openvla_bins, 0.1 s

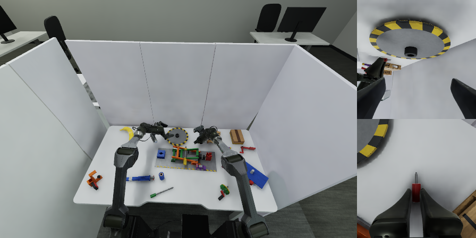R 163 173 1112, -18 40 90, 86 -37 34, 12. L -71 88 1078, 74 12 67, -46 -63 62, 99. Camera 944, 0 -68 -73

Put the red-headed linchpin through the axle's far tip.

128 126 126 128 128 128 0 128 128 128 128 128 128 255
